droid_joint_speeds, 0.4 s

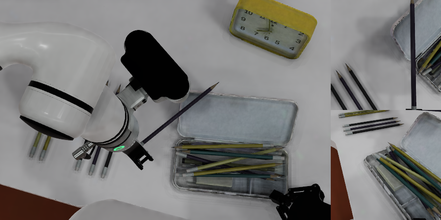R joints 22 72 -171 -80 -163 25 203, 249 -151 25, 29 69 -67, 92 -39 0, 0. L joints -68 -78 -23 -114 116 -64 -62, 256 95 100, 11 -10 -99, -59 -81 2, 6. Camera 109 9 752, 32 8 -94, 25 -97 0

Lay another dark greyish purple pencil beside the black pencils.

[0.00, 0.00, 0.00, 0.00, 0.00, 0.00, 0.00, 1.00, 0.49, -0.49, 0.19, 0.07, 0.68, -0.41, -1.49, 0.97]
